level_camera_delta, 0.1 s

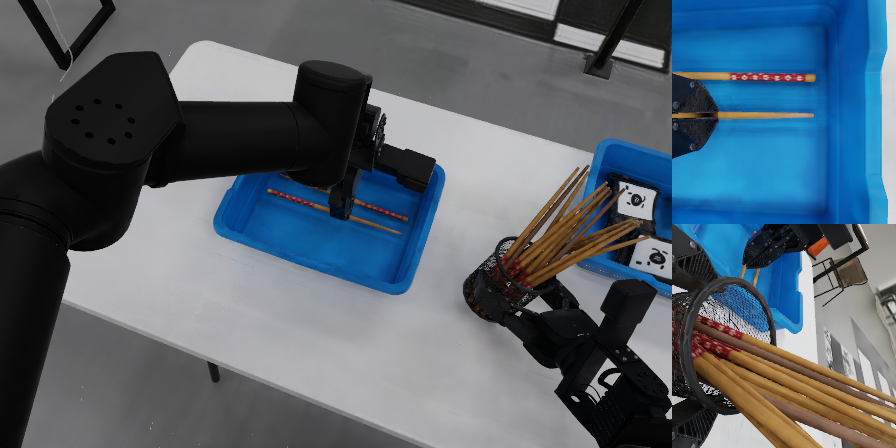R 240 741 309, -35 41 84, 91 36 20, 86. L 11 802 442, 0 100 -1, -35 -1 -94, 6. Camera 835, 0 89 46, 100 0 0

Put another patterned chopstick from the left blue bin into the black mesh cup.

R500500500500500500459 L501434504501498498494
